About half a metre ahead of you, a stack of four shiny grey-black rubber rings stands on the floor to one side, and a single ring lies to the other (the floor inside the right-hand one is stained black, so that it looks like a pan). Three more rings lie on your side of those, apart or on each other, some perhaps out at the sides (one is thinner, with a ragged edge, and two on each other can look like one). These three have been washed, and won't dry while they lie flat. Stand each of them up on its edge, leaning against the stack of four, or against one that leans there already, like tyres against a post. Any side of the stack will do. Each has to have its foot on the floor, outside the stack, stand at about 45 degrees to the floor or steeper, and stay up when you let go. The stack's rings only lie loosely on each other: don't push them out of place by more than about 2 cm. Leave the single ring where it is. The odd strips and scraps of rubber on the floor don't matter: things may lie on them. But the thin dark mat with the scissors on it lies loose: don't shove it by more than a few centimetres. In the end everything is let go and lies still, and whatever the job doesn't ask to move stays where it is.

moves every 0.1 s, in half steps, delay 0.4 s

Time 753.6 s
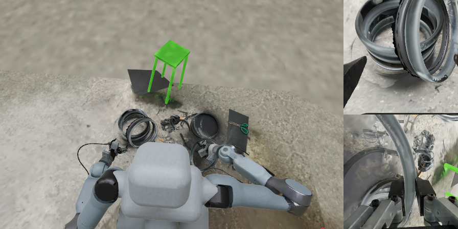C565 R555801329456577547449436557014e638696238 L421808336527560575594501466102e401724197

R426494517505498505490
R428498517505500503490
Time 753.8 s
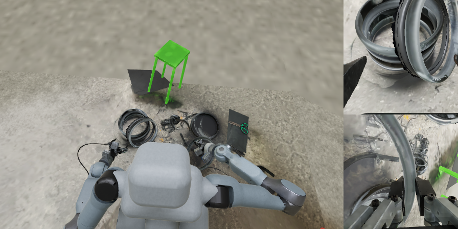C565 R550801331456576548450435557014e636702239 L421808336527560575594501466102e401724197

R426496517503500506490
R428496517503500506490
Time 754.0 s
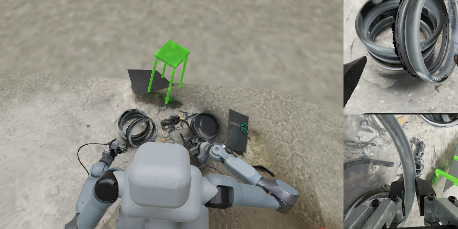C565 R542801333455575549450433555014e634709239 L421808336527560575594501466102e401724197

R430498519505500505490
R432500516505500505490
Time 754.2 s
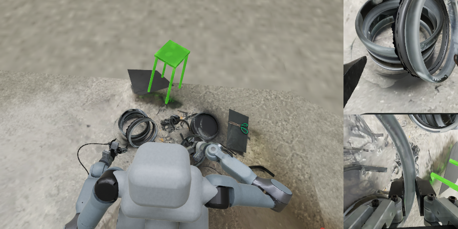C565 R534801336454573550451432554014e630718241 L421808336527560575594501466102e401724197

R432502516
R430502517505500503490
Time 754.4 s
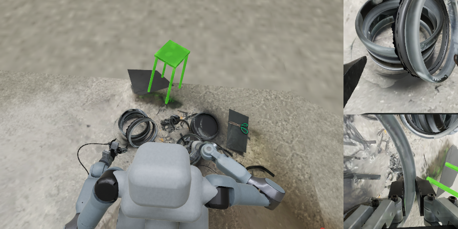C565 R526801337452571551452430553014e627725242 L421808336527560575594501466102e401724197

R430498519505500505490
R432500516503500504490
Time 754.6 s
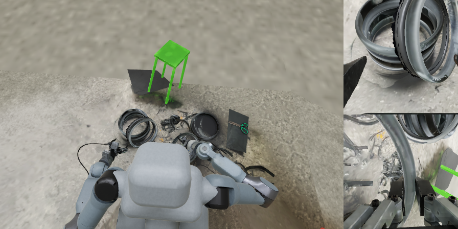C565 R519801339451570552454428552014e623731244 L421808336527560575594501466102e401724197

R430500519505500503490
R430500517505500505490
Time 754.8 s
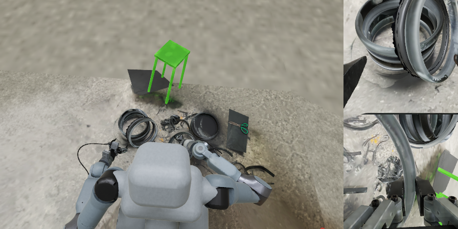C565 R514801341451569553454428551014e619735246 L421808336527560575594501466102e401724197

R432502516
R430502519503500504490
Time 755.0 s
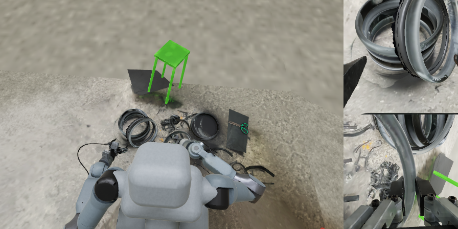C565 R506801343450567554455426550014e614742249 L421808336527560575594501466102e401724197

R428498519505500505490e442540517
R430502517505500503490e442536515
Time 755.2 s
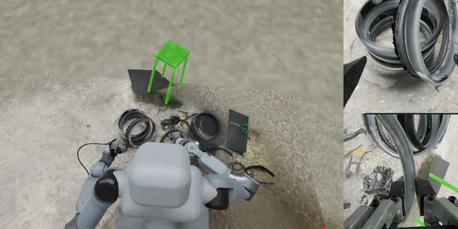C565 R500800344449565555456424549014e610745251 L421808336527560575594501466102e401724197

R429502515503500504490
R431502515503500504490
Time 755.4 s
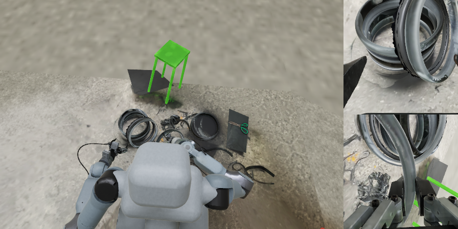C565 R491800347448564556457423548014e603750254 L421808336527560575594501466102e401724197

R432500518505500503490
R428500517505500503490
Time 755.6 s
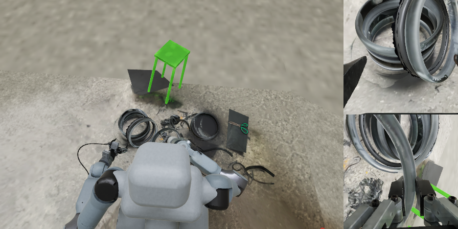C565 R486800348447563557458422546014e599753255 L421808336527560575594501466102e401724197

R430500517505500505490
R434502518
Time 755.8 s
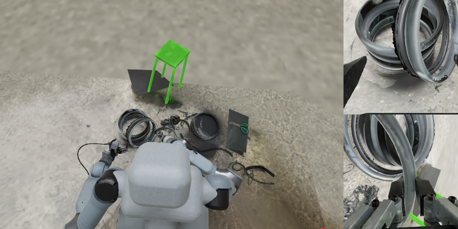C565 R479801350446561558459421546014e593756257 L421808336527560575594501466102e401724197

R438504520502500502490
R443508523502500502490
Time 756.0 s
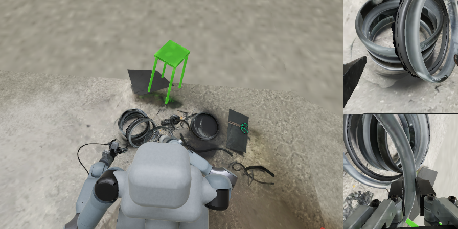C565 R472801352446560559460420545014e587759260 L421808336527560575594501466102e401724197

R449514526502500502490
R458524533
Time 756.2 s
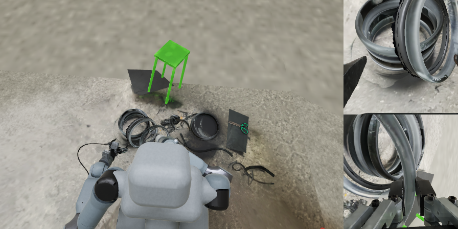C565 R464801354445558560462418543014e580761263 L421808336527560575594501466102e401724197

R463528536e470496543
R472532529e478492544
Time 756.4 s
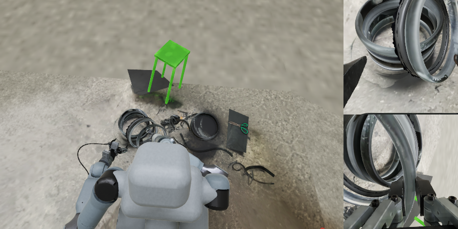C565 R458801356444557560463418543014e575762265 L421808336527560575594501466102e401724197

R479532521499500496490
R486532512495500495490
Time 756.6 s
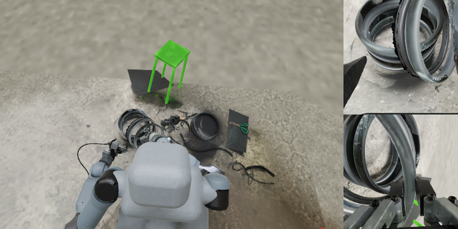C565 R454803360444556561463417542014e571762268 L421808336527560575594501466102e401724197

R489528506495500497490
R492520503497500496490e498492525
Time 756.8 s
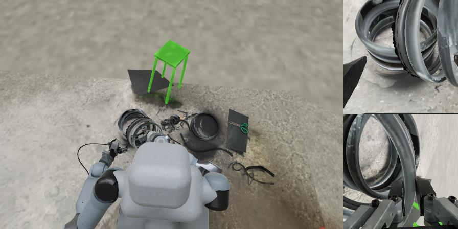C565 R451806362444556561463417542014e569762271 L421808336527560575594501466102e401724197

R492514501e502490528
R494502503500498500535
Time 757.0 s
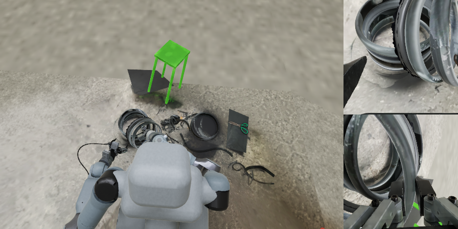C565 R450809364445558560462418543014e567762273 L421808336527560575594501466102e401724197

R498502500500500500535
R498500500500500500528
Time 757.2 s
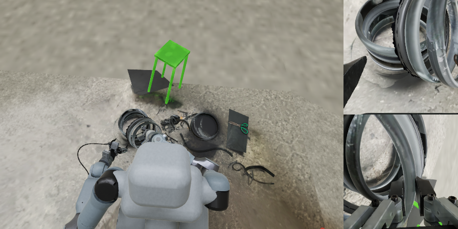C565 R449813364446560559461420546014e566761276 L421808336527560575594501466102e401724197

R500502498500500498509
hold
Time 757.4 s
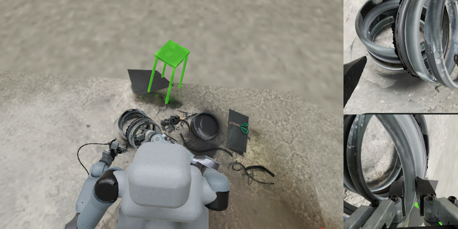C565 R449813365446560559461420545020e566761277 L421808336527560575594501466102e401724197

R497502496
R497502496
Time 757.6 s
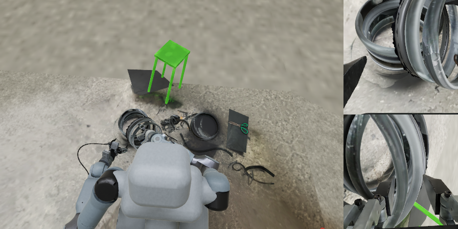C565 R449813365446560559461420545046e566760278 L421808336527560575594501466102e401724197

hold
R507496491
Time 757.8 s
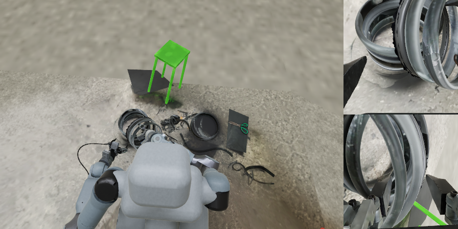C565 R449813365446560559460420545047e566760278 L421808336527560575594501466102e401724197

R512488486
R524476472
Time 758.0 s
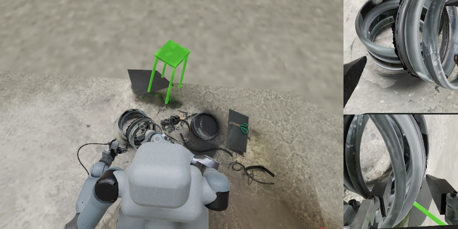C565 R448813365446560559460420545047e566760278 L421808336527560575594501466102e401724197

R531468463
R530462459e551492488
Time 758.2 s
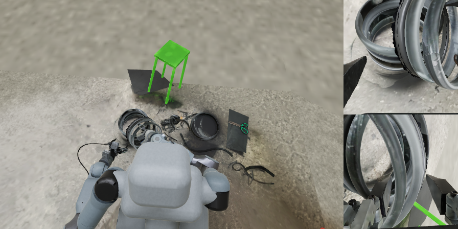C565 R449813365446560559460420545047e566760278 L421808336527560575594501466102e401724197

R528458459e549490489
R523444468
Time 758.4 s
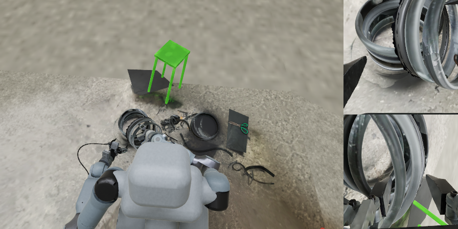C565 R451810363447560559460420545047e570760277 L421808336527560575594501466102e401724197

R517430477
R504412489
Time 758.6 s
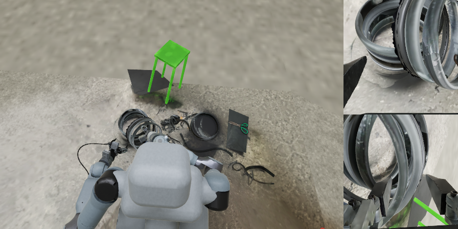C565 R454808360447561559460421546047e573760275 L421808336527560575594501466102e401724197

R500398500
R499412504e493500509
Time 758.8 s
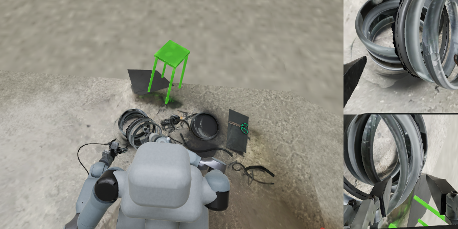C565 R458803355447561559459421546047e578759275 L421808336527560575594501466102e401724197

R496434503e488504500
R498470498
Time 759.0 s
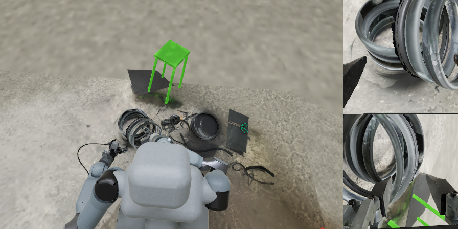C565 R459797353447561558459421546047e580758275 L421808336527560575594501466102e401724197

R498490498
hold
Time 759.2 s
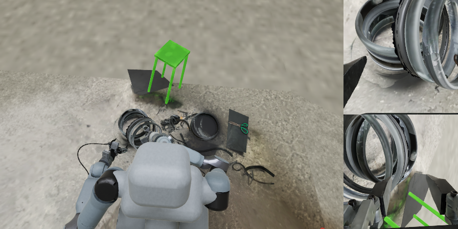C565 R459788354447561559459421546047e580757277 L421808336527560575594501466102e401724197

hold
hold
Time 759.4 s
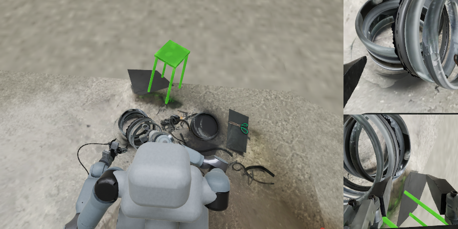C565 R459783354447561559460420545047e579757277 L421808336527560575594501466102e401724197

hold
hold
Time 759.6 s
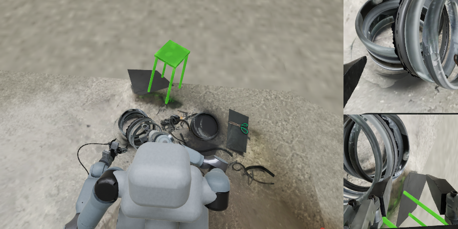C565 R459782354446560559460420545047e578758277 L421808336527560575594501466102e401724197

hold
hold
